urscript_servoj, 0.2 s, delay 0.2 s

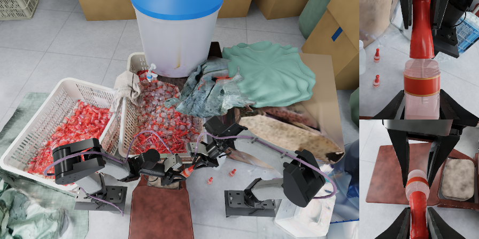R joints 42 78 49 -50 -43 -49, 107 -76 491, -35 61 -71, 93 19 -31, 15. L joints -66 90 17 48 25 -14, 78 -26 440, -5 -92 -40, -91 -12 40, 30. Camera -164 -1 1324, 50 0 -86, 3 -100 2
servoj([0.7249, 1.3601, 0.8481, -0.8678, -0.7586, -0.8491]) # right
rq_move(211) # right
servoj([-1.1556, 1.5789, 0.2925, 0.8329, 0.4335, -0.2438]) # left
rq_move(171) # left

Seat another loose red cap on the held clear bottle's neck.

servoj([0.7285, 1.3749, 0.8396, -0.8532, -0.7689, 0.2526]) # right
rq_move(255) # right
servoj([-1.1536, 1.5795, 0.2943, 0.8412, 0.4327, -0.2427]) # left
rq_move(255) # left
